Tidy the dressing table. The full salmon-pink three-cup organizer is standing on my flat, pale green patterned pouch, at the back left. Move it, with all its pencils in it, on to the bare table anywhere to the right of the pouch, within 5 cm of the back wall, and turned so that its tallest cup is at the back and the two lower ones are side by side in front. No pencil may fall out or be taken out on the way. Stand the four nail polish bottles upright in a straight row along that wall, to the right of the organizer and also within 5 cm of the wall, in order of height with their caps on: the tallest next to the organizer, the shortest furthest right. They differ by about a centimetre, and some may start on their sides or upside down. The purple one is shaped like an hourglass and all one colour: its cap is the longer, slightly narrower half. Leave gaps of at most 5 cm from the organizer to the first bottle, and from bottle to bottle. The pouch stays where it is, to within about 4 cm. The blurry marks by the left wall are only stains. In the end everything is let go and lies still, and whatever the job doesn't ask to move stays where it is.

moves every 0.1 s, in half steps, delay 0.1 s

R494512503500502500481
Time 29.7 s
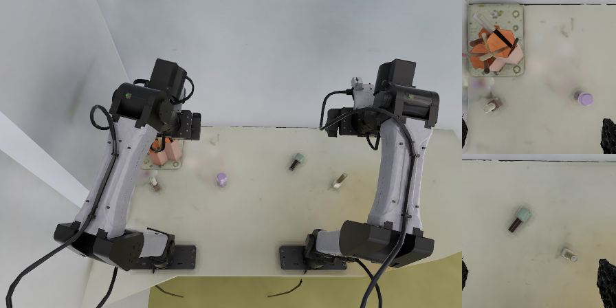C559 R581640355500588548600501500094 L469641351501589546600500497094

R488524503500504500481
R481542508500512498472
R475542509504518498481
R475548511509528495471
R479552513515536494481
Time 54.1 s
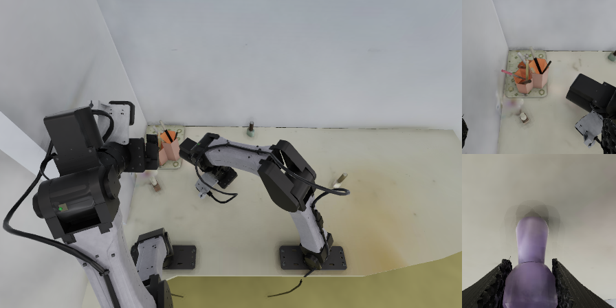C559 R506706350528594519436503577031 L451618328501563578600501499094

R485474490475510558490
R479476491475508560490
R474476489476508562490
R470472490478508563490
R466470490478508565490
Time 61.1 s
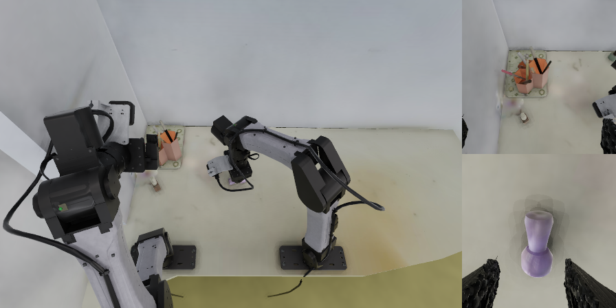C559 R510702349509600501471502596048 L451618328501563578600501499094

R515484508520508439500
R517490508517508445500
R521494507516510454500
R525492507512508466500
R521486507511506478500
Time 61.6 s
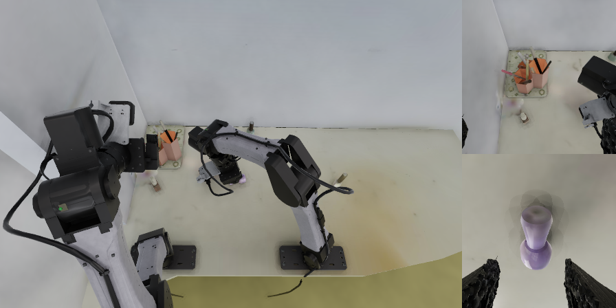C559 R510703348533594506473504596048 L451618328501563578600501499094

R515482508510504487500
R509482509509502491500
R505484507507502493500
R503484508507500493500
R503490506505500495500
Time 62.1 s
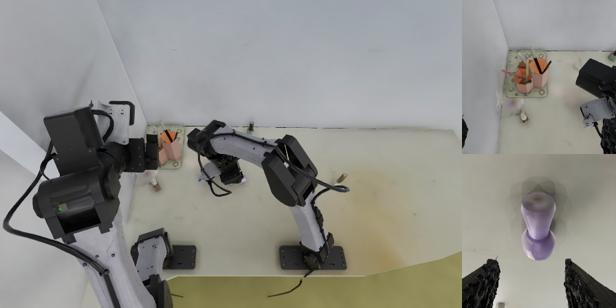C559 R512701349537592508475502597048 L451618328501563578600501499094

R502496502
hold
hold
hold
hold
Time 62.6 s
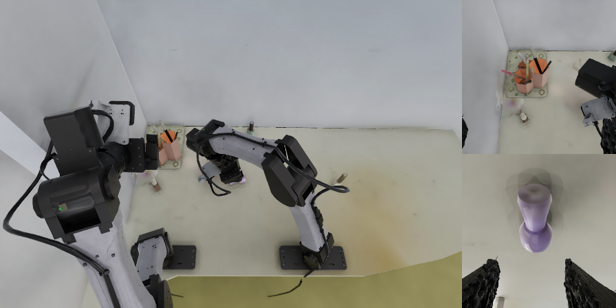C559 R512701349539592509475501597048 L451618328500563578600501499094

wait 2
R506520503
R513536506
R515540506
R517548506
R513546510
R516544512
R516540514
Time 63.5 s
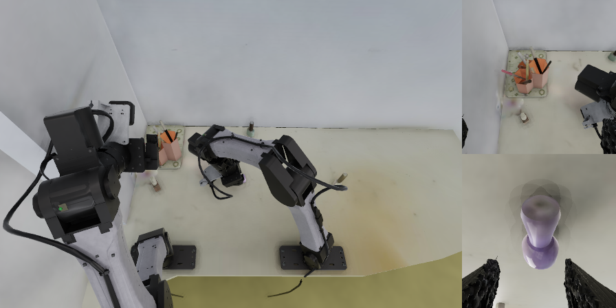C559 R514707349540591509475502597048 L451618328500563578600501499094

R516534514
R514532514
R514532512
R515532510
R517534510
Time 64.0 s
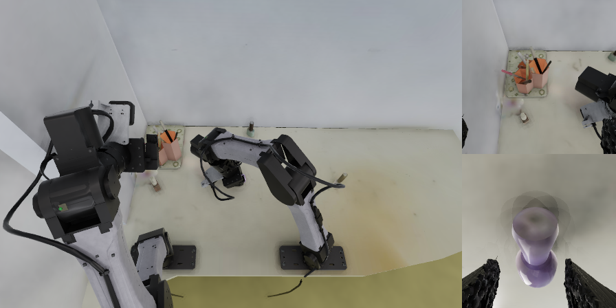C559 R515711350539592509475501597048 L451618328500563578600501499094

R517528510
R515522510
R513518508
R513516506
R511512505
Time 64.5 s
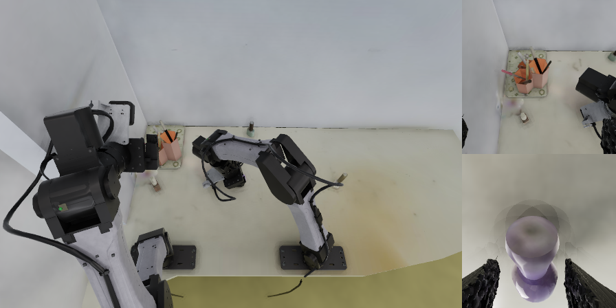C559 R516713350539592509475501597048 L451618328500563578600501499094

R505506505
hold
hold
hold
hold
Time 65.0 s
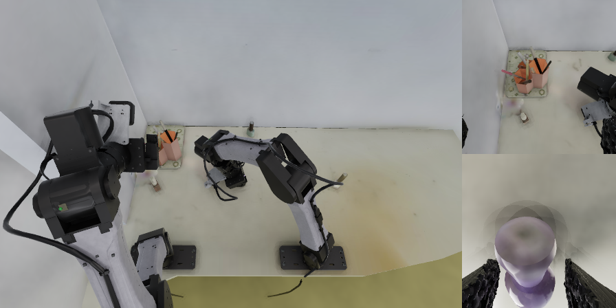C559 R516714351538592509474501597048 L451618328500563578600501499094

R502500498500500500460
R502500498500500500460
R500498498500500500470
R500498498500500500470
R500498498500500500470
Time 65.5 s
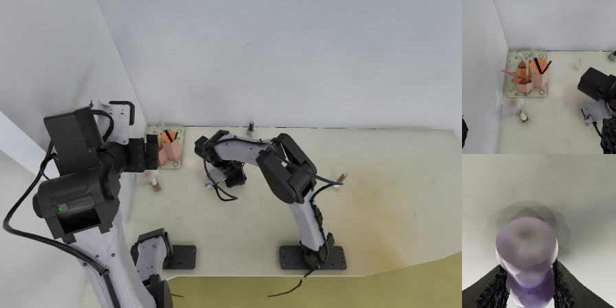C559 R517714351539592509474501597031 L451618328500563578600501499094

R500484498
R500470498
R502464504501504508490
R503458508502508514490
R502454516503514526490
R498452516505518536490
R493454521508522545490
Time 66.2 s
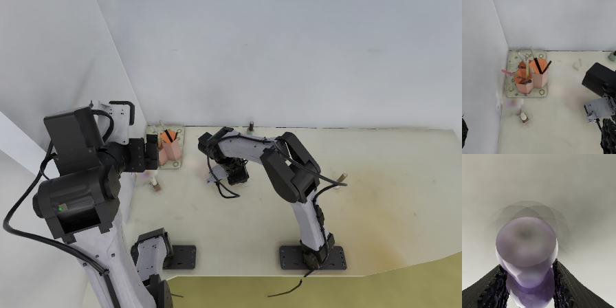C559 R520712353535593508480499598031 L451618328500563578600501499094

R483460528509524553490
R478464535512524559490
R473466542514526561490
R470464546516526562490
R464462551520524564490
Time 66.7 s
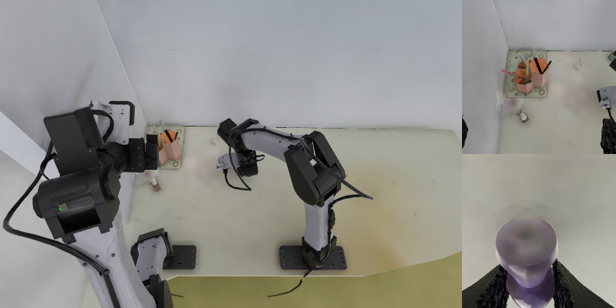C559 R524709359511599508500492600031 L451618328500563578600501499094

R463460555522524566490
R463456559525526567490
R462452565527526567490
R462448569527526569490
R463444573529524569490
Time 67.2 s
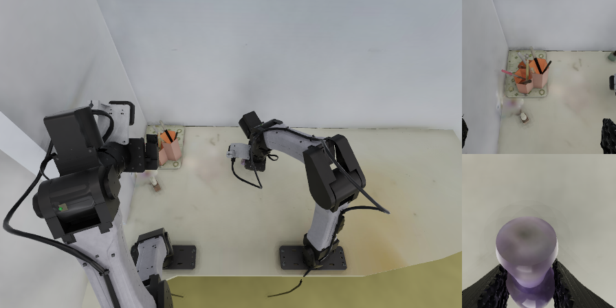C559 R526709365486598516521487597031 L451618328500563578600501499094

R467440575531524569490
R469436576533524568490
R470430578535524568490
R472426582537522570490
R475420586541522569490
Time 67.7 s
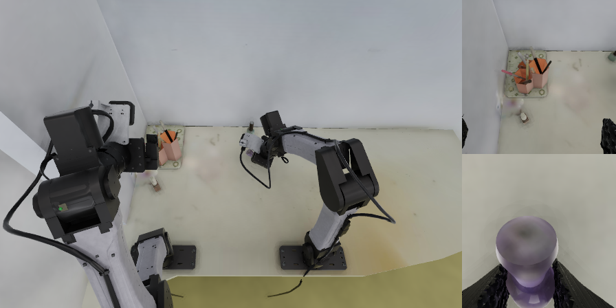C559 R530710374465588531543487589031 L451618328500563578600501499094

R477416590543520567490
R479410591547520567490
R482404597549520566490
R486406597550518564490
R490408598552518562490
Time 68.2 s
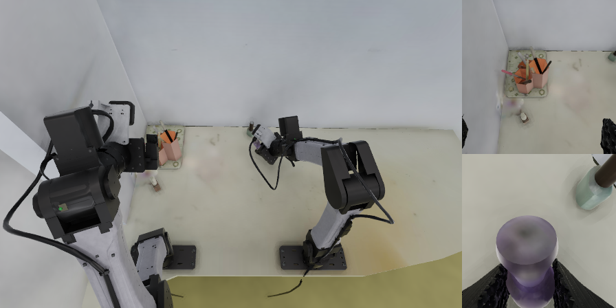C559 R533707384452572550562488578031 L451618328500563578600501499094

R494416598552518560490
R498424595551518556490
R500418597555518553490
R501412601559520551490
R503410602561520549490
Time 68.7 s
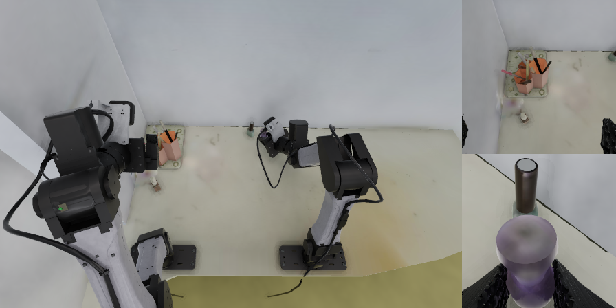C559 R538707399448547572579493561031 L451618328500563578600501499094

R502436582547518538490
R504452564536516528490
R503454554529512521490
R500454546524510515490
R499456538520506512490
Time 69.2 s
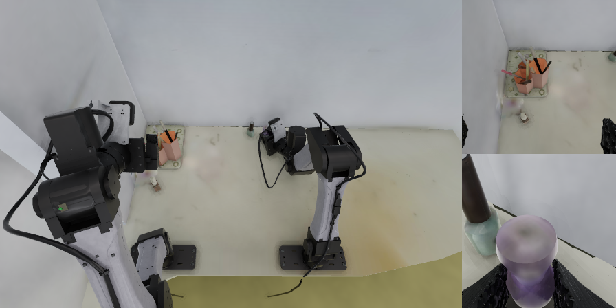C559 R539713403451539578585500553031 L451618328500563578600501499094

R498460533517504508490
R498466529513502506490
R497472527513502504490
R497478525511502505490
R499484524509502505490
R499490522504502503490
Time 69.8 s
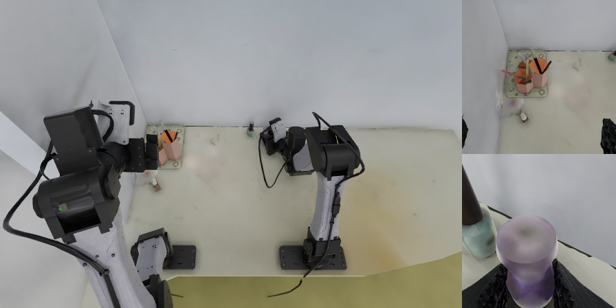C559 R539713404451538579585500553031 L451618328500563578600501499094

R499494520
R498494518
R500494518
R498494516
R498494516
R498494516
R498494516
R500494514
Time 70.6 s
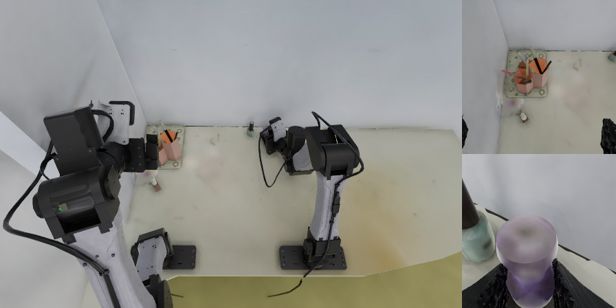C559 R539713405452537579585500552031 L451618328500563578600501499094

R499494508
R499494504
R499494504
R499494504
R500494502
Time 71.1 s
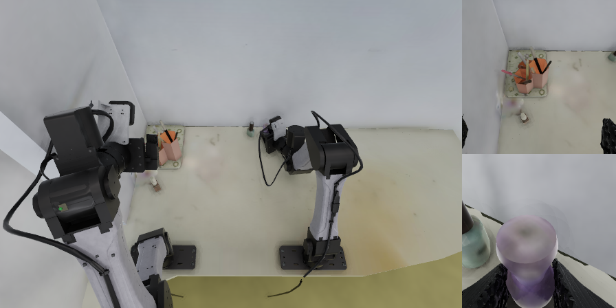C559 R539713406452537579586501552031 L451618328500563578600501499094

R500494502
R498494502
R498494502
R498496502
R498496502
R500496502
R500496500
R498496500
R500496500
R500496500
R500496500
R500496500
R498496500
R500496500500500500519
R500496500500500500519
R500496502500500500517
R500496500
R500496500
R500496500
R505488491
R512482480
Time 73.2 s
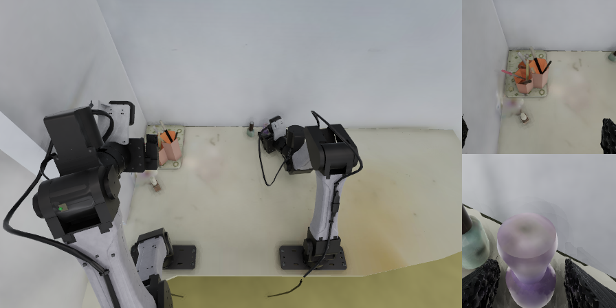C559 R539713406452537579586501552048 L451618328500563578600501499094

R520470465
R526458450
R533436445
R535424445502494500500
R545412438498492498500
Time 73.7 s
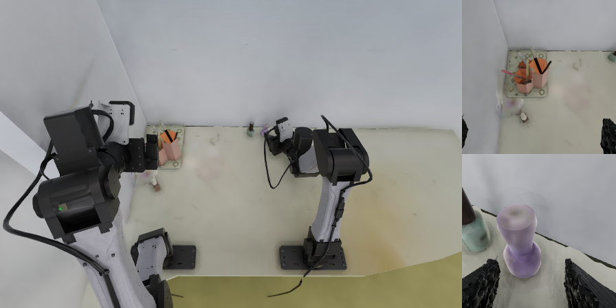C559 R547705400455537581588502548048 L451618328500563578600501499094

R551408429494490497500
R558420416487488496500
R559436406481488496500
R548470401477486497500
R536490403474486499500
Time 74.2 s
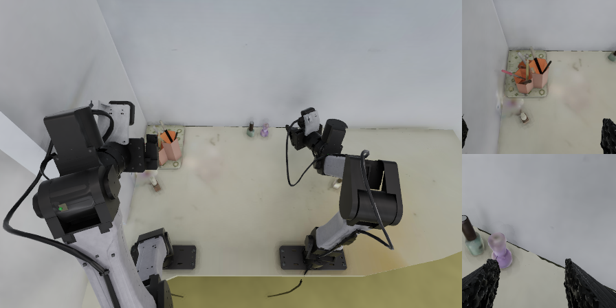C559 R564682390459536584590498544048 L451618328500563578600501499094

R527500408476486501500
R525498412480486503500
R527490414484488502500
R530484416488488502500
R510484438492486501500
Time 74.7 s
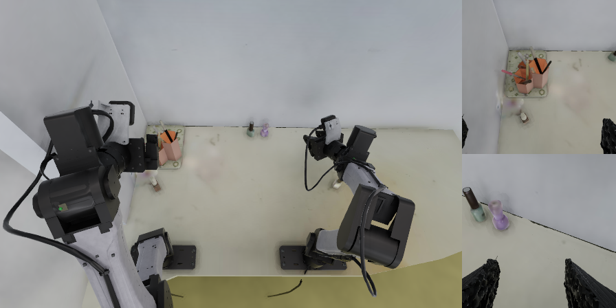C559 R576680376461546580591503542048 L451618328500563578600501499094

R511484440496486502493
R514486436498488502493
R531484426498492502500
R513480444502488502500
R509486444502488502500
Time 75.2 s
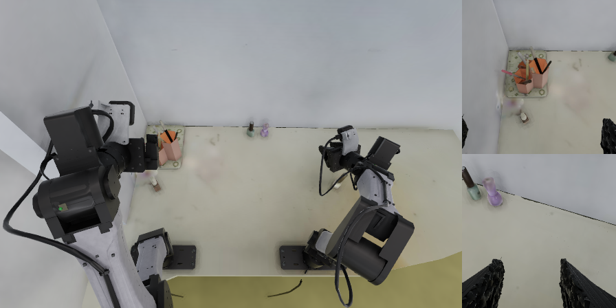C559 R586679365465550579592504538042 L451618328500563578600501499094

R512492438502488504500
R525494428504492503500
R525500428504494503494
R519508429504492503494
R512514436505492505500
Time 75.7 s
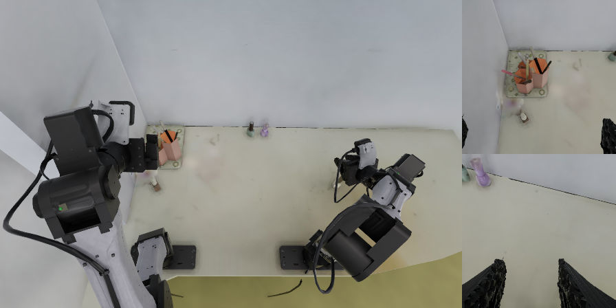C559 R597681353470552580594503534037 L451618328500563578600501499094

R509522444503492506500
R502522453505490505500
R499518462504492503500
R498512470506492503500
R495504478506492503500
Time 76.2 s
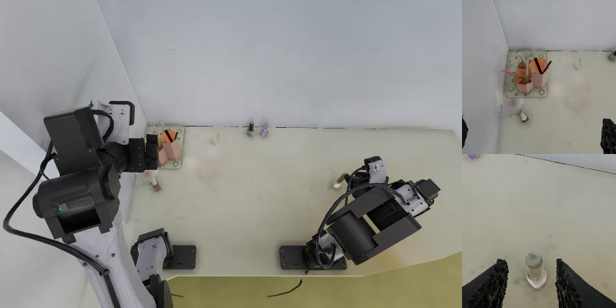C559 R604689342473555579595502532037 L451618328500563578600501499094

R492506485507494505500
R489504491507494505500
R487504494507494505500
R487508494507496507500
R489510493505496507500
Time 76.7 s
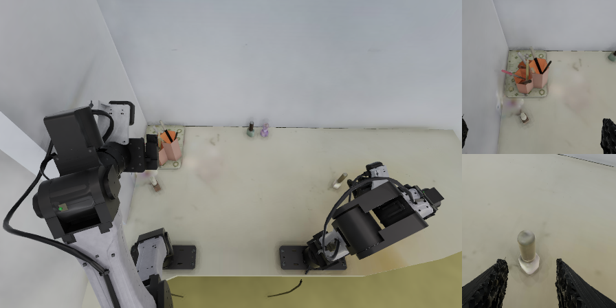C559 R606691340474556579595499532037 L451618328500563578600501499094

R489510495505498507500
R487508496505496507500
R484506498507496507500
R482504498505496507500
R480500501505496507500
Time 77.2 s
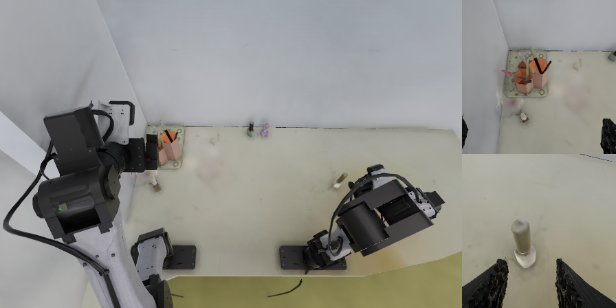C559 R608692340474556579595499532037 L451618328500563578600501499094

R480500499505498507500
R480500499505498509500
R480500499505498509500
R480500499505498509500
R482498500505498507500
R486496500503498508500
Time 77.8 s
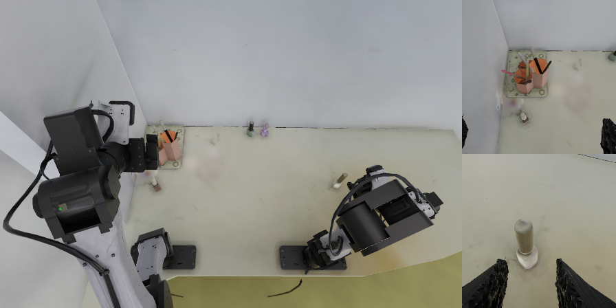C559 R606693340473555579594499533037 L451618328500563578600501499094

R490496499503498506500
R492498499
R496500501
hold
hold
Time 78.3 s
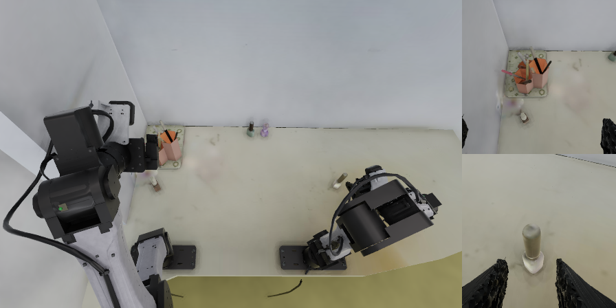C559 R605692340471553580594501534037 L451618328500563578600501499094

hold
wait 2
R494516515498504500500
R489528526498508498500
R491528527499508496500
R504520532501508490500
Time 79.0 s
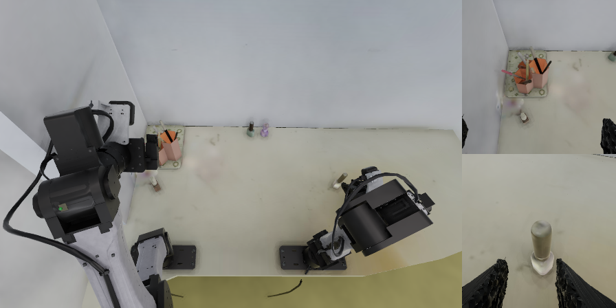C559 R600697341469553579594507533037 L451618328500563578600501499094

R518512534502508486500
R516512532502506486500
R516512528500506486500
R519510524500506486500
R519510522500506486500
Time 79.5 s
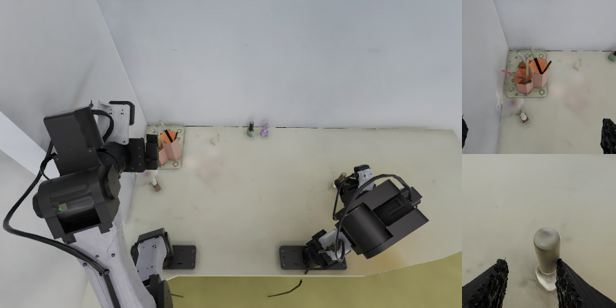C559 R599700345470552580595507531037 L451618328500563578600501499094

R517512520498506486500
R515514520498504486500
R515516520498504486500
R516512516498504488500
R518510512498504488500
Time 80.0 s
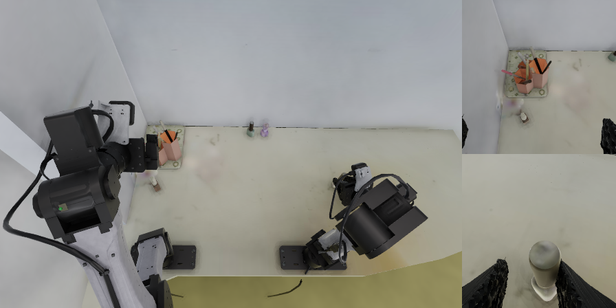C559 R599701347471552581595506531037 L451618328500563578600501499094

R517506510498504488500
R515506508498504488500
R515506508497504488500
R513506506497504488500
R513502506499502490500
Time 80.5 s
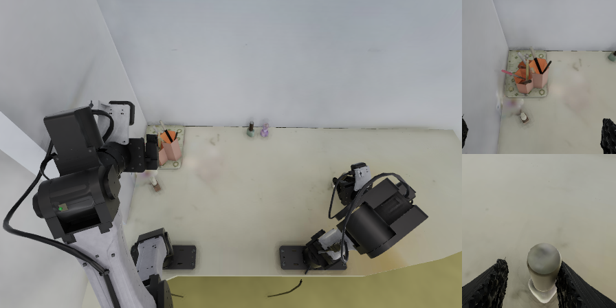C559 R600702348473553580596504529037 L451618328500563578600501499094

R511500505499502492500
R506498503
R504498501
hold
hold
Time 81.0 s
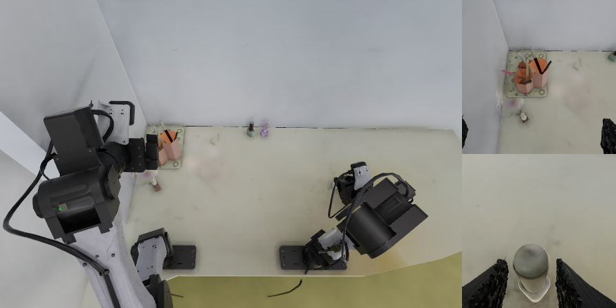C559 R601703349475554580596501528037 L451618328500563578600501499094

hold
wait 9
R500498500500500502463
R498498500500500502463
R498498500500500502485
R498498502502500500486
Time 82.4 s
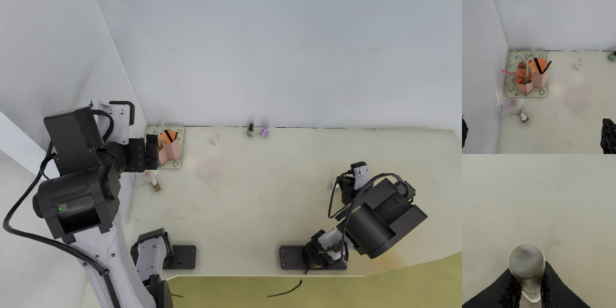C559 R601702349476554580596501528015 L451618328500563578600501499094

R500498502502500500486
R500484502
R498472502
R482466514498494500490
R467464528496490501490
R447470543494488501490
R439478546492490501490
